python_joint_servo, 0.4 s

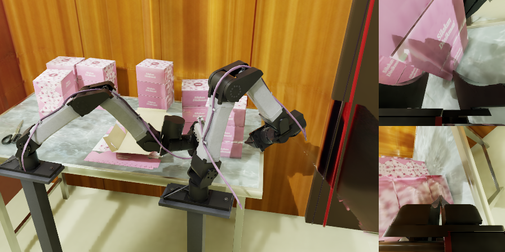R joints -46 104 52 -21 -56 1, 309 -429 60, 72 45 -53, -25 -55 -80, 0. L joints -74 145 93 39 -27 24, 267 -278 44, 68 -70 -20, -69 -53 -50, 64. Camera -822 -501 760, 84 23 -50, 26 -97 0
right.servo_j([-0.810, 1.809, 0.916, -0.371, -0.978, 0.023])
right.gripper.move(0.000)
left.servo_j([-1.285, 2.524, 1.621, 0.676, -0.474, 0.427])
left.gripper.move(0.064)

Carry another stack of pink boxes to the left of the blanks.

right.servo_j([-0.786, 1.755, 0.851, -0.337, -0.988, 0.068])
left.servo_j([-1.293, 2.501, 1.608, 0.684, -0.457, 0.423])
